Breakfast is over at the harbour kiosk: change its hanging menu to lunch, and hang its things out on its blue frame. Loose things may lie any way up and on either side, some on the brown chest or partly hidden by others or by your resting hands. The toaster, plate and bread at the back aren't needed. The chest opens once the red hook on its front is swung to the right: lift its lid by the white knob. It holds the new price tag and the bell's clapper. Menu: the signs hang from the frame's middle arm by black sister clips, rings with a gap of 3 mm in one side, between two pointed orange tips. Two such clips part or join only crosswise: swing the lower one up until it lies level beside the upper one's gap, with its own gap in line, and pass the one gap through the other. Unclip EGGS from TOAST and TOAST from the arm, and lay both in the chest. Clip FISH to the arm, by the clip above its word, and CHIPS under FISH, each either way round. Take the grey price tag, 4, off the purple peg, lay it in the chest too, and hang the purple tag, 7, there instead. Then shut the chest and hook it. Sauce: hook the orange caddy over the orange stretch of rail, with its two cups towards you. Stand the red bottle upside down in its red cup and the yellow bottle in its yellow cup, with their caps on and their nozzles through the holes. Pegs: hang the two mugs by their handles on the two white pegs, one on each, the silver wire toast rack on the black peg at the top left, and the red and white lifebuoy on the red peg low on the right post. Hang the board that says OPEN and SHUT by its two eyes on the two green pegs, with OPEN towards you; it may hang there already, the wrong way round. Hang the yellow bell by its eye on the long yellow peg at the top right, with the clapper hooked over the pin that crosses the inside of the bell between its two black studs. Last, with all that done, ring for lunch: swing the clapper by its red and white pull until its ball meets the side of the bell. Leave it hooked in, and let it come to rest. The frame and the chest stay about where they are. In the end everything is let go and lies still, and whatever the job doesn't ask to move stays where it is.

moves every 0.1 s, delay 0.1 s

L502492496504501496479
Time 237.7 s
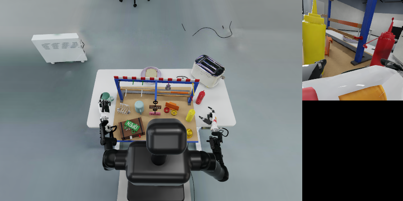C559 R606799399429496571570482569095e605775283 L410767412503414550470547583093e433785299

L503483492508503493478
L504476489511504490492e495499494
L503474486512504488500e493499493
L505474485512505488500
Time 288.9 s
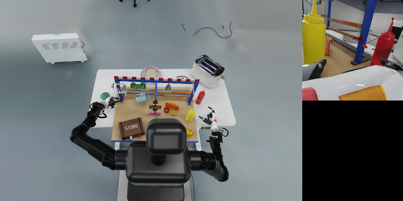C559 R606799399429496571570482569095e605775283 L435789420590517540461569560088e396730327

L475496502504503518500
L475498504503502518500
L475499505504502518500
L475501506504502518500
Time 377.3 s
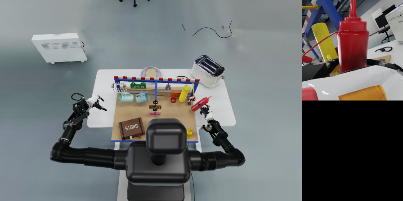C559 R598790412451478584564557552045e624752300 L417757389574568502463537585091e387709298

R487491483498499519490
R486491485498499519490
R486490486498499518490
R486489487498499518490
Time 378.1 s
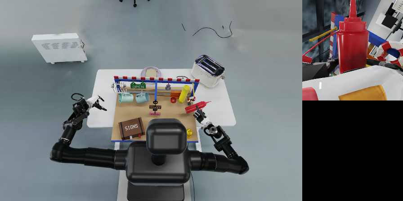C559 R587781402465461585525584549045e625752290 L417757389574568502463537585091e387709298

R485488492499499519490
R486487494499500519490
R486488494499500520490
R486488495499500520490
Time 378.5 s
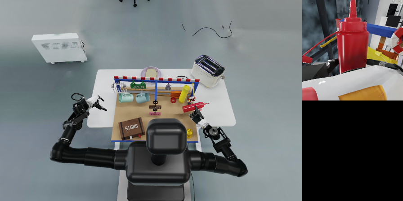C559 R580775399479454586496589546045e623756287 L417757389574568502463537585091e387709298

R487489497499501519490
R486488498499501519490e488518495
R486489499499501519490e486519496
R487489500499501520490
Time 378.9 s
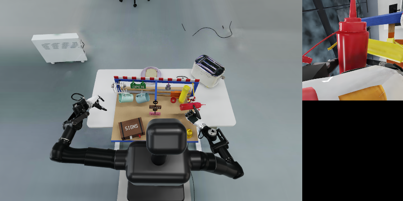C559 R575771398491452587475586545045e619761285 L417757389574568502463537585091e387709298

R487490501499501520490
R487490502499502519490
R487490504499502519490
R488490506499502519490
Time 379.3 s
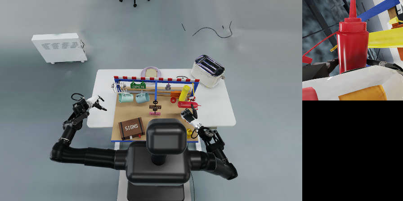C559 R569767399509455589449575543045e612769285 L417757389574568502463537585091e387709298

R488491507499502519490
R487493508499503519490
R486494509499503520490
R486495511499503520490
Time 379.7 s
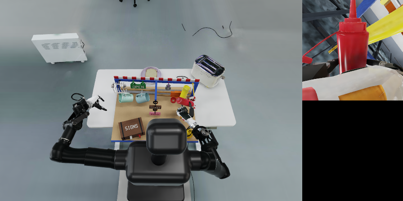C559 R563764402524461589432559544045e604776288 L417757389574568502463537585091e387709298

R487497513499504519490
R487498515498504519490
R486499516498504519490
R485500518499504519490
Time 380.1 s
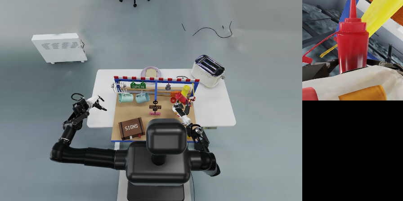C559 R558763406536471589422542546045e594782292 L417757389574568502463537585091e387709298

R484502519498504520490
R484503521498504520490
R484504521499503518490e484501524
R489503514499502511490e501497519
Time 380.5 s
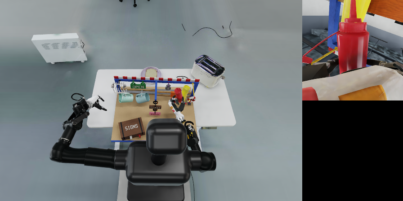C559 R551764415549487586415516550045e581786299 L417757389574568502463537585091e387709298

R491503512499501507490
R492504512499502508490
R492504512499502508490
R493502510500502507490e503496515
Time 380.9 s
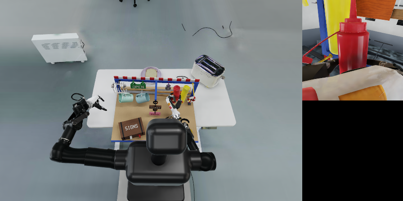C559 R548766419551493586415509551045e579785305 L417757389574568502463537585091e387709298

R497501506500501504490e512494514
R496501504500500501490
R497502505500501502490
R496503506500501504490e504496511
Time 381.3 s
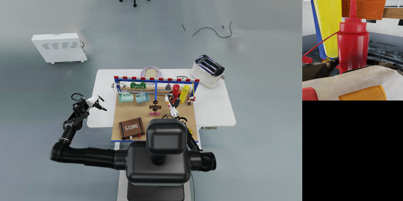C559 R546766422552496585415504553045e580784309 L417757389574568502463537585091e387709298

R496503506499501504490e507494513
R496502506500501502490
R498501504
R499501501
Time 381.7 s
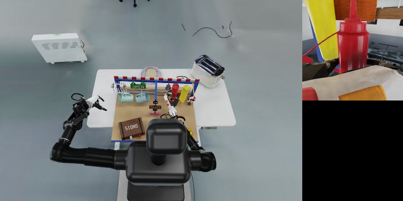C559 R544767424554499584416500554045e580782313 L417757389574568502463537585091e387709298

Re507497504
Re507497504
hold
hold
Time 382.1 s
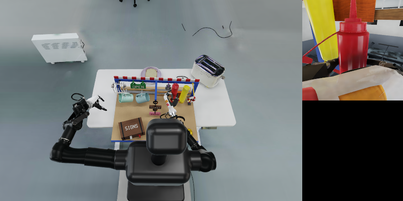C559 R544767424554499584416500554045e581782314 L417757389574568502463537585091e387709298

hold
hold
hold
hold
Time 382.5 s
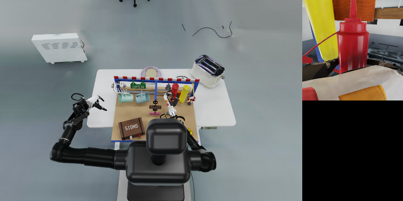C559 R544767424554499584416500554045e581782314 L417757389574568502463537585091e387709298

hold
hold
R502507501
R503514501500500501490
R503518500
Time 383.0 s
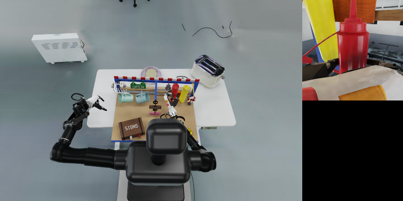C559 R544768424554499584416500554045e581782314 L417757389574568502463537585091e387709298

R502518500e507497503
R502511500e510495506
R501507501
R500508500
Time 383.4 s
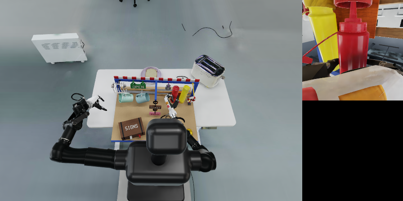C559 R546774424554499584416499554045e583781315 L417757389574568502463537585091e387709298

R500510500
R499507500e505496505
R500507500e507495506
R499505501
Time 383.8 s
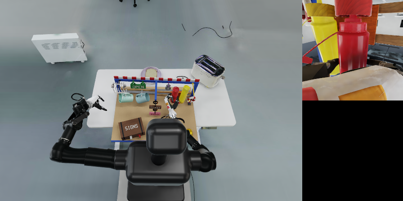C559 R546778424554500584416499554045e583781316 L417757389574568502463537585091e387709298

R500506501
R500507500
R499504500
R499503500e504497504
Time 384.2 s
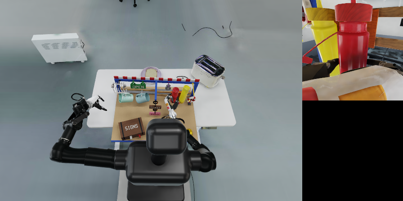C559 R546779424554499584416499554045e584780317 L417757389574568502463537585091e387709298

R499503500e504497504
R498503500
R499503500
R499503500
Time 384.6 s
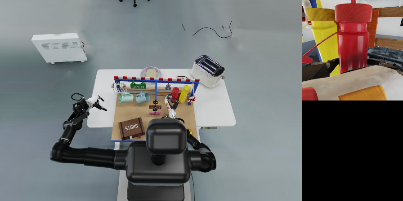C559 R546779425554499584416499554045e584780317 L417757389574568502463537585091e387709298

R499503500
R499503500
R499503500
R499502500
R499502500
R499502500
R499502500
R499502500
R499502500
R500502500
R500502500
R499502500499500501532
R499502500499500501532
R499502500499500500520
R502497500501500500506
R502496500
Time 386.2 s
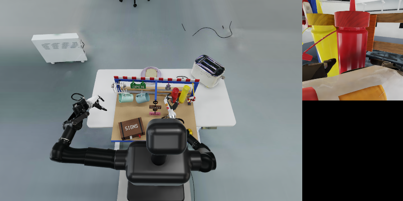C559 R545781424554501584416500554064e584780317 L417757389574568502463537585091e387709298

R501497500
hold
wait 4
R492500488500500500508
R485500477500500500508
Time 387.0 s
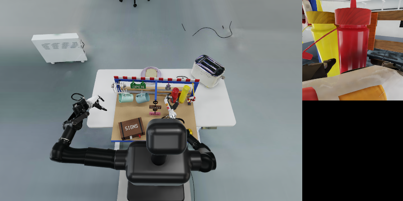C559 R545780423554500584416499554067e585780316 L417757389574568502463537585091e387709298

R487492475502501495505
R495482478503502490500
R503474480505503486500
R507470481506503484500
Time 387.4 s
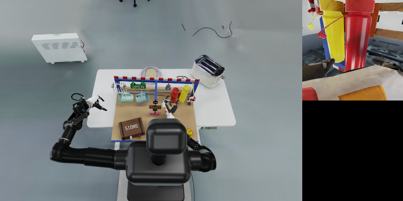C559 R543773413556488582418507557069e589779314 L417757389574568502463537585091e387709298

R508470482506504483500e525487503
R507470482507504483500
R506472483507504483500
R507474483507504483500
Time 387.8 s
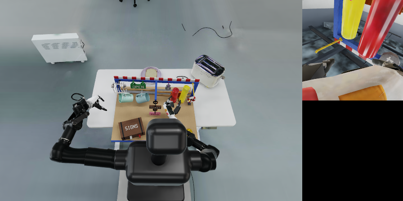C559 R546761406555466576426522563069e599775314 L417757389574568502463537585091e387709298

R508476484507504483500
R508478484507504483500
R508480484506504483500
R508483484506505483500
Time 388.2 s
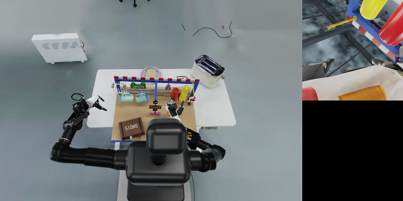C559 R550751399548445568437532571069e606771312 L417757389574568502463537585091e387709298

R508485485507505483500e511497483
R508488485506504483500e510499479
R510490485506505483500
R510490486507505483500
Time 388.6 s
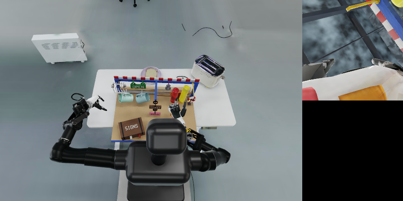C559 R552745394538429560449538577069e610768307 L417757389574568502463537585091e387709298

R509492487507504483500
R509494487507504483500e509496478
R509496487506504482500e507498474
R511498487506505483500
